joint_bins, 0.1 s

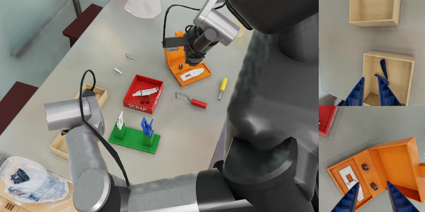R joints -52 -86 85 -133 -28 72 -36, 297 -365 108, 36 -30 -88, 41 -80 44, 44. L joints -62 29 -57 -66 -130 -53 -50, 544 53 80, 43 -25 -86, -90 -5 -44, 20. Camera 85 414 937, 22 -53 -82, -92 -38 0

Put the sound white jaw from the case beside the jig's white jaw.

121 137 127 141 106 129 110 110 128 128 128 128 128 128 128 54
